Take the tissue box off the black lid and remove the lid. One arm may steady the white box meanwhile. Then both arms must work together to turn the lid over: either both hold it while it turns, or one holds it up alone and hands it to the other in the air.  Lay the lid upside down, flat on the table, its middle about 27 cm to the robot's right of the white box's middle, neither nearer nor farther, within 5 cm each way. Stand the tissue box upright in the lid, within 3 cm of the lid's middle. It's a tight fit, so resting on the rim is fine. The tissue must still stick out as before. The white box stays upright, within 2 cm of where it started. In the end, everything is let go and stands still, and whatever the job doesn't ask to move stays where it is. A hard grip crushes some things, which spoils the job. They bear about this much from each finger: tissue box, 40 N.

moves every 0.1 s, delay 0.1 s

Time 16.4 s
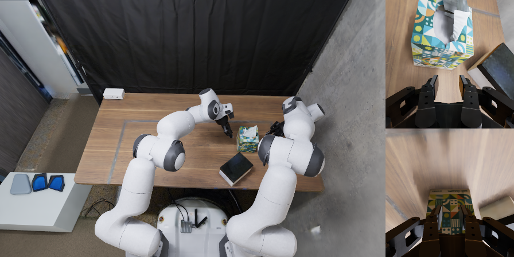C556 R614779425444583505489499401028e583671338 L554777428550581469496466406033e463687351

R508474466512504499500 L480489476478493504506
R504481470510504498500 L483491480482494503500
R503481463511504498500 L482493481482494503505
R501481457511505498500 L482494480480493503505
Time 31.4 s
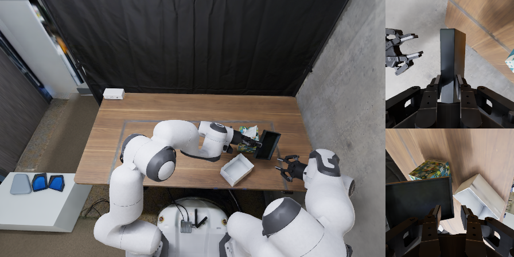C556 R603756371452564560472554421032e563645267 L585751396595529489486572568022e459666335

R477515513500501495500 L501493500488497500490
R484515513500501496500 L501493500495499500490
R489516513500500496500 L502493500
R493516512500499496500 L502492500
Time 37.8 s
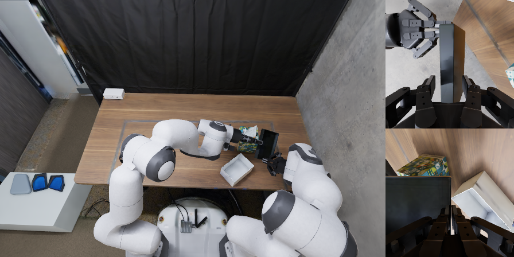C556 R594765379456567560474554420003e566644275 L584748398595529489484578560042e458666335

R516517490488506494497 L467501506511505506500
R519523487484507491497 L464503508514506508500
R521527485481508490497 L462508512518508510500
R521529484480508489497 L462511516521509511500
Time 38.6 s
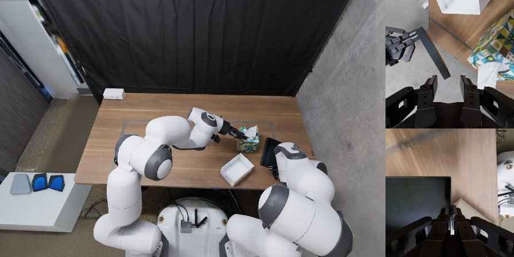C556 R605777371477590538468530410003e565644281 L566754411587548489483550585036e455664334

R523534487479510489497 L471517530524509512500
R524535489479510489497 L473519530524509512500
R525538491480510490497 L475520531524509512500
R526541493482509490497 L476522531525509511500
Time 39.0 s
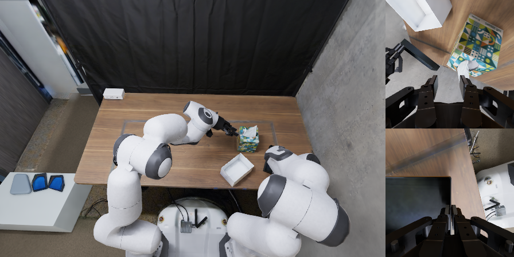C556 R611786365490598518462513408003e567645289 L556758421580560494486528595035e454665335

R525540496484508492497 L480525530525510511493
R523540498486507493497 L483528528525510512493
R519532501490505495497 L491533523525510512495
R515525503493504496497 L498537518524510512500
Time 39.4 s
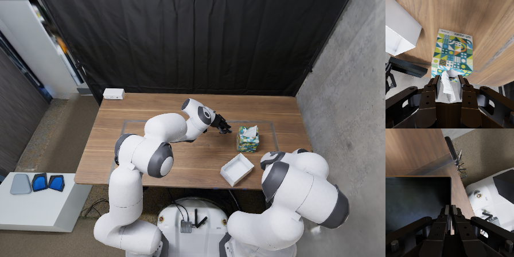C556 R616796362497600503456502410003e572647299 L550764429573569503493503600028e456667337

R512521504496502498497 L507541512523510512500
R510519504 L513544507523509512500
R508517504 L514540505520508510500
R507516504 L513536504518507509500
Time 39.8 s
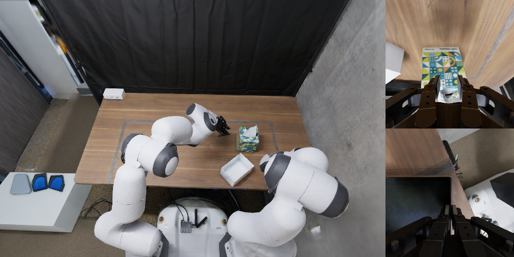C556 R617800362498600500454499411003e575649305 L553776431566574512502482598028e460671339

R506515503 L509526504513506506500
R506514504 L505518505510504504500
R506513504 L502509505507503503500
R505512504 L500504505505502502500
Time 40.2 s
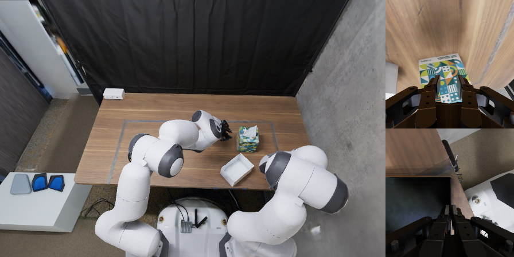C556 R617803362499600499454499411003e577650307 L555782431563576517507473596028e464674341

R505509504 L500502504504501501500
R504507504 L500502503503501501500
R504506504501500500523 L500503502503501501500
R504505504501500500523 L500504501503501501500
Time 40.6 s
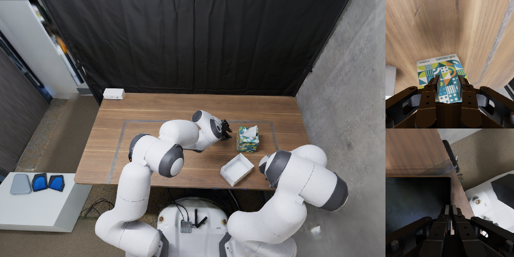C556 R618804362499600499454499411005e578651309 L555782432563576517508472596028e464675341

R504504504501500500526 L500504501
R503502503501500500516 L500503500
R502489504501498501510
R501476505502497501500
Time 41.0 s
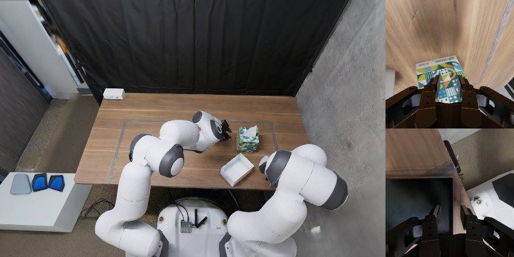C556 R618804363499600500453499412031e577650308 L555783432562576519509469595028e464675342

R500465513504495503500
R498457520505493505500
R497462518504494505500
R496468525504493506500
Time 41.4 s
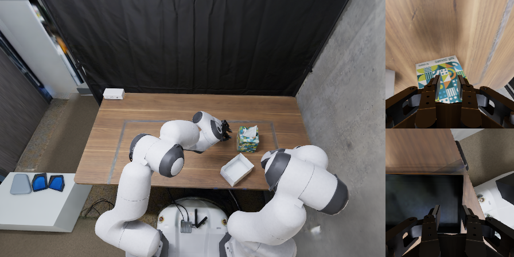C556 R620796369498600505456503410033e576649305 L555783432562576519509469595028e464675342

R495476531505492507500
R494481537505491508500
R495486542505490508500
R496490546505490508500
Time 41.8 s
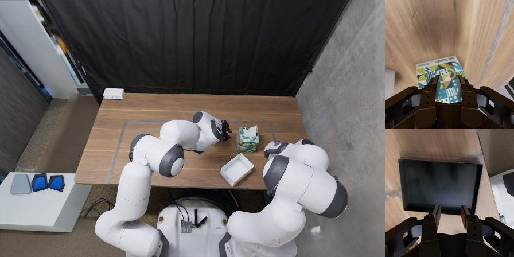C556 R619789379493599511462507408033e574648304 L555783432562576519509469595028e464675342

R497493548505490508500
R498498535504492506500
R498498536504492506500
R498498538504491507500
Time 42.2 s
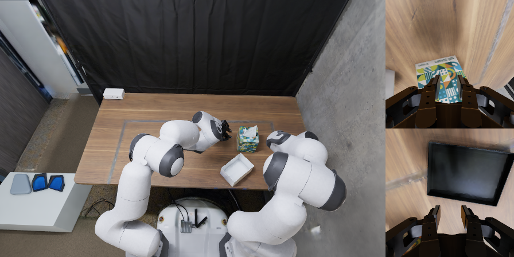C556 R619787391488598516468511406033e576650309 L555783432562576519509469595028e464675342

R497495545505491508500
R498495538504492507500
R497495540504492507500
R497495542505491507500
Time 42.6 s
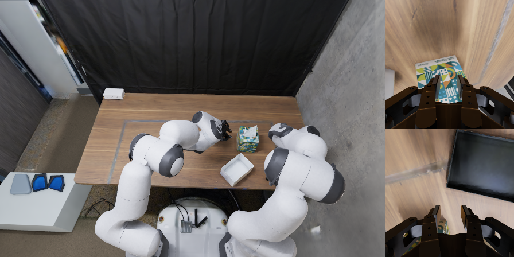C556 R619785402482596520473515405033e579653314 L555783432562576519509469595028e464675342

R496494548506490508500
R497496539505491507500
R494497537506491507495
R491498533506490508495
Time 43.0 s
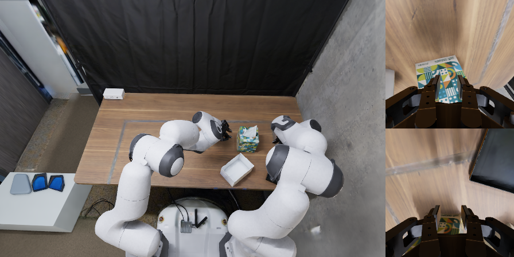C556 R619784414476594524478519404032e582656319 L555783432562576519509469595028e464675342

R489498531506490508500
R490497527505491507500
R489498522505491507500
R488498517505492507500
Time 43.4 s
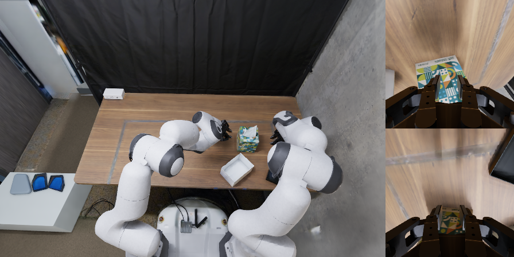C556 R617783422470591527483523404028e584659322 L555783432562576519509469595028e464675342

R487498513505492506500
R488498510505493505500
R488498509504493505500
R487498507504493505500
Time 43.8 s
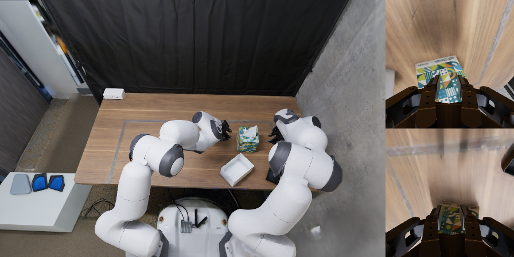C556 R615784425466589530487527405028e586661324 L555783432562576519509469595028e464675342

R487498505504493505500
R489498503503494505500
R491498502502495504500
R494498502502496503500
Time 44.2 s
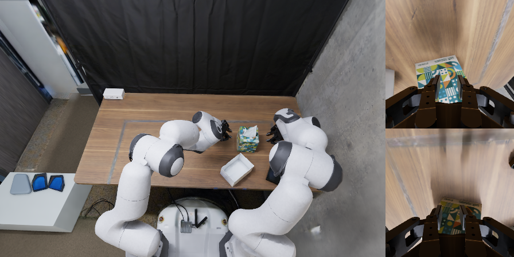C556 R613784426462587531489529405028e587661324 L555783432562576519509469595028e464675342

R495497502501497502500
R495497502501497502500
R495497501501497502500
R496498501501497502500
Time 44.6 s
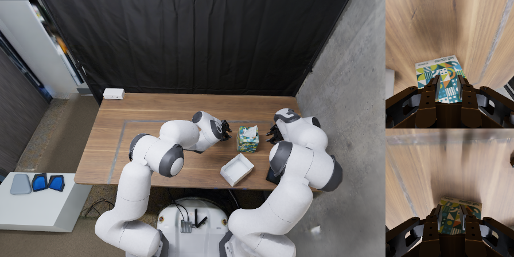C556 R612784426461587531490529405028e587661324 L555783432562576519509469595028e464675342

R497499501
hold
hold
hold
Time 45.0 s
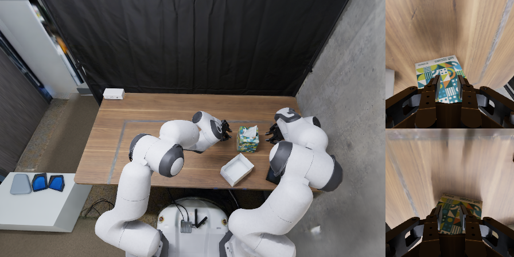C556 R611783427460586531492530405028e587661324 L555783432562576519509469595028e464675342

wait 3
R492509500 L508512498
R484518500 L517524497500499500500
R479522500 L523528498
R479524500 L527529501
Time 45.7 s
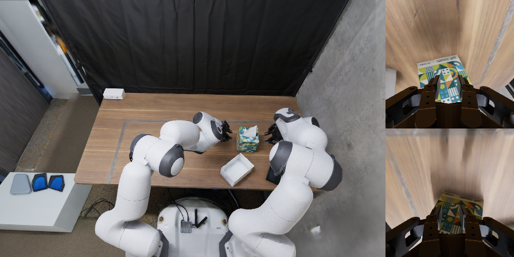C556 R608786427457585530492530405028e587662325 L557785430562576517509471595028e465677342

R483519499 L525524506
R486514498500501497500 L523517511502498500500
R489508497500501496500 L519512513502497499500
R491504497500501496500 L516508514502497500500
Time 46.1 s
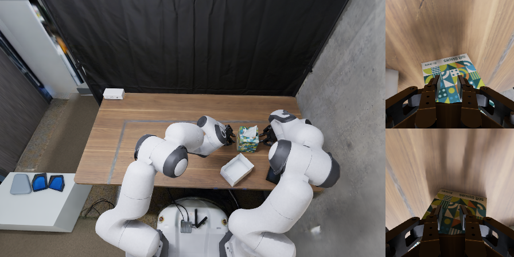C556 R603790428456585530492529405028e587664327 L562790428563576516511471595028e468680343

R492503496500501496500 L514507513502497500500
R492502496500501496500 L514507512502496500500
R491502495500501496500 L515508511501496500500
R490502495500502496500 L516508511501496500500
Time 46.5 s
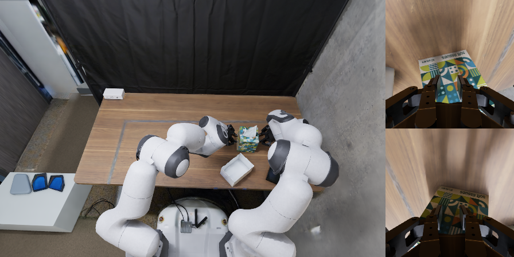C556 R600791429456585530492530405028e587664328 L565790428563576516511470595028e469681343

R487502495500502496500 L518508511501496501500
R483501494500501497500 L521508510501496501500
R479501493500501497500 L525508509501497500500
R475501492 L528508507
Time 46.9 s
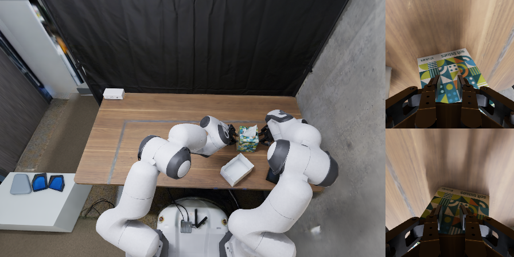C556 R601791430458585532491531405028e587664328 L566790429562576518509470595028e471682343

R474501492 L527508506
R474501491 L527508505
R473492491 L526499504
R473483491 L526491504
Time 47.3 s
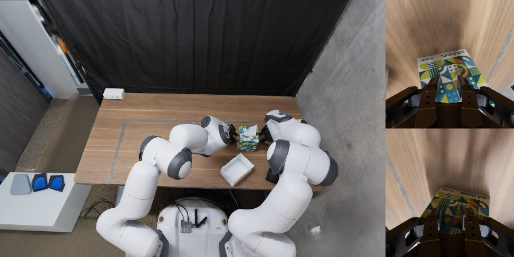C556 R601791430460585533490532406028e586663327 L566790429562576518509470595028e472682342

R474469490 L527476503
R474457488 L527463502
R479455479497501500500 L532458494500502499500
R483457470495504501500 L537457486499505499500
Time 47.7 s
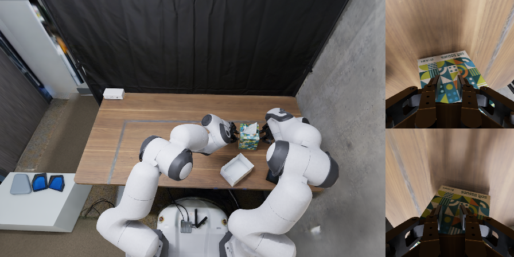C556 R602782431461585535491535407028e584660324 L567783431562576520508468594028e472680341

R491469458494507502500 L545468476498508500500
R496481450494509502500 L550480469498511500500
R497490449494510503500 L552489468498511500500
R498495449495511503500 L554494467499512500500
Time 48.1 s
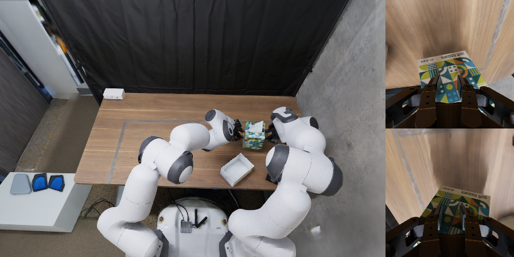C556 R609775422465586537483533407028e581655317 L574776425563576514517469594028e473677337

R499496451496512503500 L555496468499512500500
R500496453497512503500 L556497469500513499500
R501496454498512502500 L558498469500513499500
R502496455499512501500 L560500469500514499500
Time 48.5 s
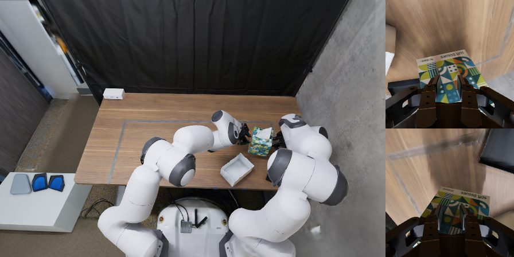C556 R617776410468586539471531409028e580652310 L583775416564577506528470591028e476677335

R503496455499513501500 L561502468500514499500
R495495466499509501500 L552503476500511499500
R495494467500509501500 L553505476500511498500
R497494467500509501500 L554505475500512498500
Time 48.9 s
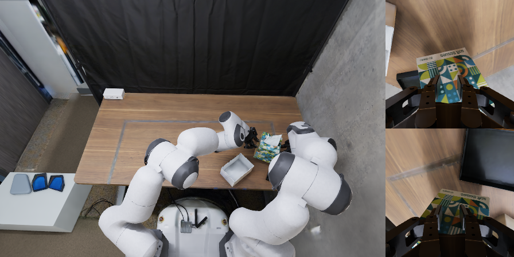C556 R625776399473586543461530413028e579650305 L592774409564577499538470588028e479678334

R499494464500511501500 L557505472500513498500
R502495461500512501500 L561506468500514498500
R503495462500511501500 L562507467500514499500
R500494466500510502500 L559507469500513499500
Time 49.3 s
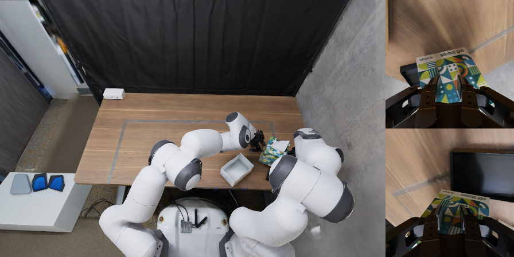C556 R633776388479587545451531419028e578648301 L601774401563577491548470582028e482682334

R495494474500508502500 L552507474500511499500
R490494480501507502500 L547508477500509499500
R486495486501505502500 L542509480500507499500
R483496489501504502500 L539510482500506499500
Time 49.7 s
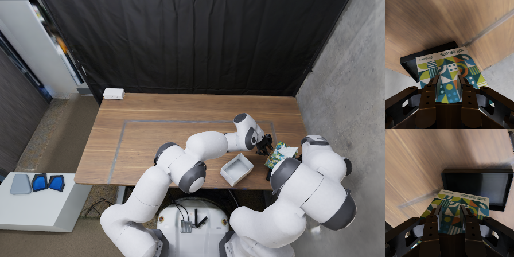C556 R639777379483587547444531423028e577647298 L608774396562577485555470578028e486685334

R482496491500503502500 L536510483500505499500
R480496493500503502500 L535510484499505499500
R479495494 L533509484499505499500
R477495497 L531509486500504499500
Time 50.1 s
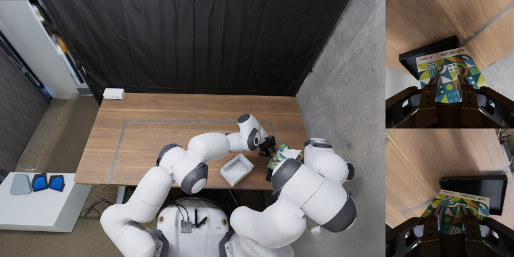C556 R641777376485587547441530425028e578647297 L611775393562577482559470575028e487688334

R477495497501501502500 L530509485500503499500
R477497497 L530510485500503499500
R477497498501501502500 L530510485500503499500
R476496499 L528509486
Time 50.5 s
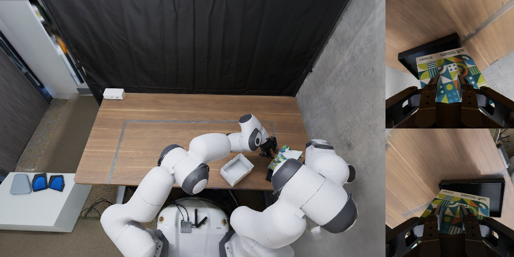C556 R642778374486587548439531427028e578647297 L613776392561577481560470574028e488689334

R474496501 L527508487
R473495503 L525508488
R473495503 L525507488
R473495503 L524507488
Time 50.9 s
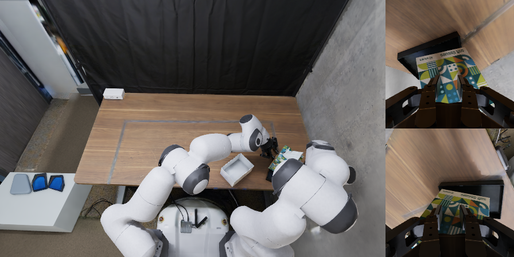C556 R643778373487587548439531427028e578647297 L614776392561577481561470574028e489690334

R473495503 L524507488
R472495503 L524507488
R472495503 L524507488
R472499502 L524511487
R471502500 L523515485
R470506499 L522518484
R470508498 L522520483501501498500
R470509499501499502500 L522519482
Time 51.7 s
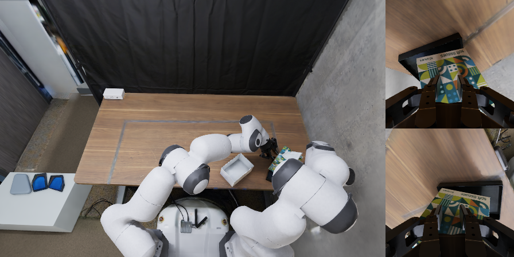C556 R642780372487586549438531428028e578647297 L613779392561577480561471573028e489691335

R471510499 L521518481501500497500
R471511499 L521517480501500497500
R471511500 L521515480501500497500
R472510502 L521513481500500496500
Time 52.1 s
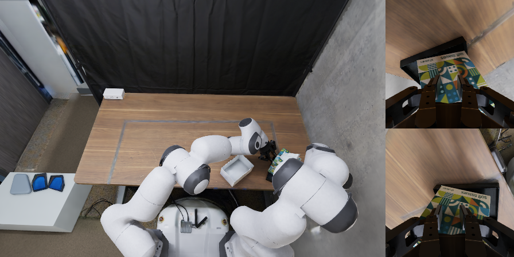C556 R641782370488586550438532429028e578648298 L613783390560578481562470572028e489692335

R473510504500498502500 L522512482500500496500
R474509505500497502500 L523510483499500496500
R474509506500497502500 L522510484499500497500
R478507502499497502500 L517510489499499497500
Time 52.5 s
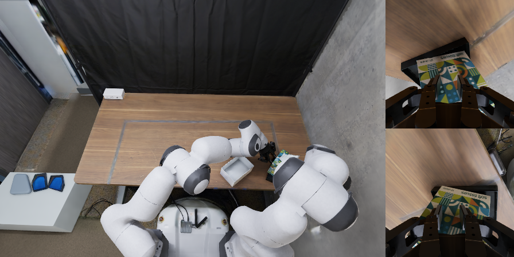C556 R641784370489586550438533429028e579648298 L613784390560577481562469572028e489692335

R483506498499497503500 L511510493499499497500
R488506494499497503500 L505510498499499497500
R494506489499497503500 L500510503499499497500
R500504485499497503500 L494509508
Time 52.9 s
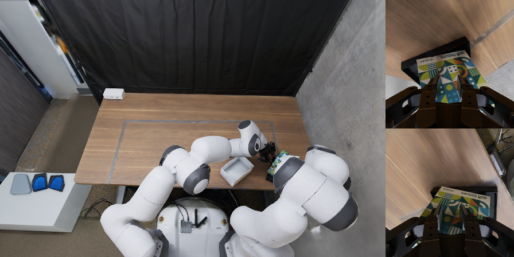C556 R641785369488585550438533429028e580648298 L612785389561576480562469572028e489692335

R508502481 L489507513
R512495480 L485500517
R514488482 L482493518
R510475486 L481479517
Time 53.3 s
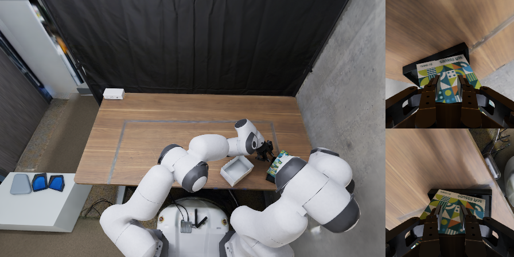C556 R643785365485585550439532427028e580648297 L609785394563576481561468573028e487691337

R507463489 L479466515
R502449492 L481454511
R498440493 L483447508
R495452493 L487462503
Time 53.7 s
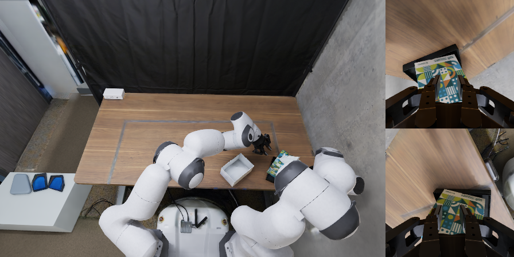C556 R646774365484585550441532426028e576646293 L605773399564574481561467572028e483686337

R494469492 L490480499
R493486490498503501500 L493498497499498503500
R493498488497502501500 L495508498499498503500
R493503488497502501500 L496510499499498503500
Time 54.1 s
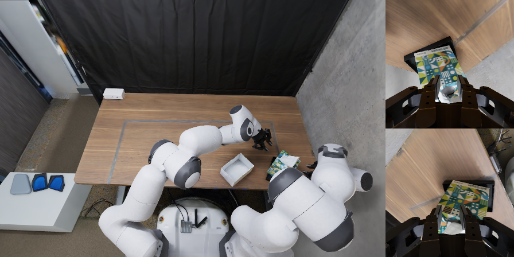C556 R647766366485585551441534427028e571645288 L603766399564574480561466571028e480682336

R493502488497502501500 L497507501499498503500
R494500491 L499505502499498502500
R496497494 L500502502
R497496498 L501502502
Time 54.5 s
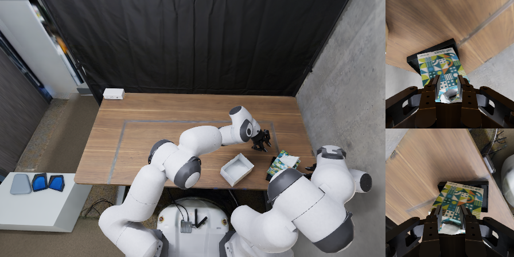C556 R645767363485586549439531427028e571645287 L602767399563575480561468573028e480682336

R499497500 L501502501
L501501501
R500501502 L501501501
R501502502 L501500502
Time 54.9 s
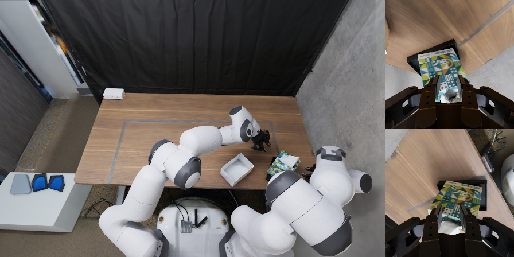C556 R644766362485586549439531427028e569644286 L602768399563575480561469573028e481682336

R501502502 L501500502
R502502501 L501500502
R502502501 L502500502
R502502500 L502500502
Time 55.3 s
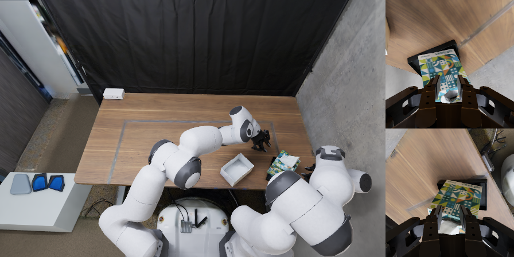C556 R644766363485586549439531427028e569644286 L602768399562576480561469573028e481682336

R502502500 L502500501
R502502501 L502500501
R502502501
R502502501
R501502501
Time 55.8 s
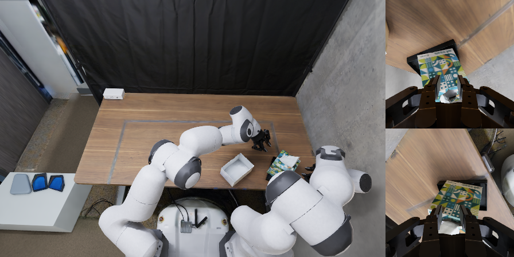C556 R644766362485586549439531427028e569644286 L602767399563575480561468573028e481682336

hold
hold
hold
hold
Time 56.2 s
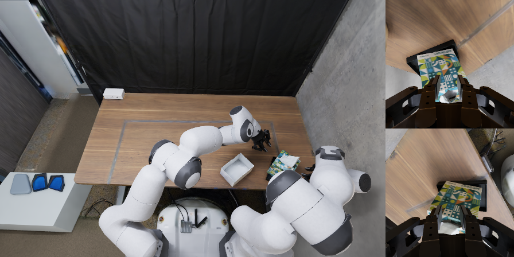C556 R644767362485586549439531427028e570644286 L602768399563575480561468573028e481682336

R501499501
hold
hold
hold
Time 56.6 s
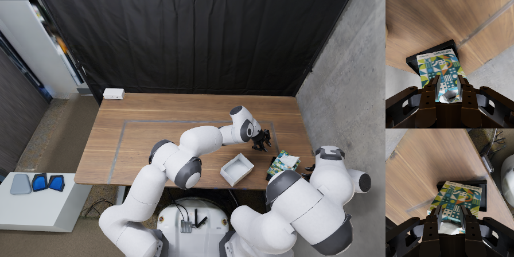C556 R644767362485586549439531427028e570644286 L602768399563575480561468573028e481682336

hold
hold
hold
hold
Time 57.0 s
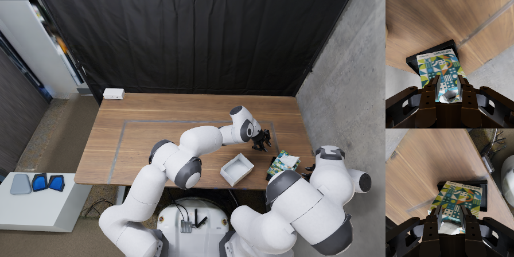C556 R645766363486586549439531427028e570644286 L602768399563575480561468573028e481682336

hold
hold
hold
hold
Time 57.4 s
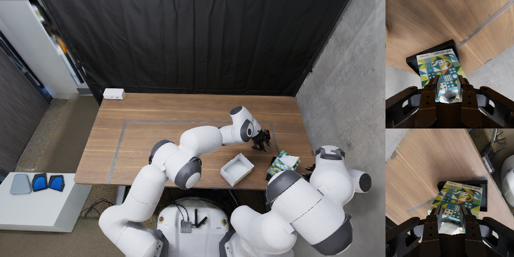C556 R645766363486586549439531427028e570644286 L602768399563575480561468573028e481682336

done
